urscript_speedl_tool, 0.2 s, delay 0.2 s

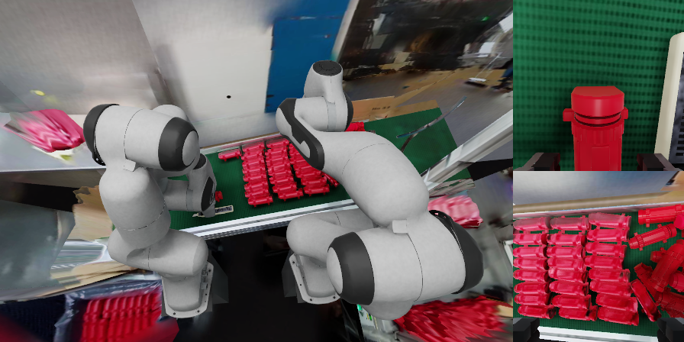R 156 792 541, -2 100 -1, 99 2 12, 78. L -203 1073 444, 0 100 -2, 19 -2 -98, 50. Camera 1101, -1 89 46, 100 2 0

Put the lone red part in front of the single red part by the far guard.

speedl(in_tool([0.000, 0.000, 0.000, 0.00, 0.00, 0.00]), a=5) # right
rq_move(0) # right
speedl(in_tool([0.001, -0.002, 0.000, 0.00, 0.00, 0.00]), a=5) # left
rq_move(140) # left
